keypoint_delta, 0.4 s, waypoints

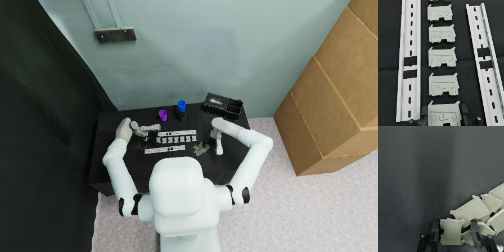R 106 1312 629, -27 96 -10, -94 -28 -17, 46. L -261 1316 682, 57 82 4, 7 0 -100, 47. Camera 1336, -2 85 52, 100 2 0

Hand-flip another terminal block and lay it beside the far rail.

R499503500480493494523506503 L499504498504499487500498517
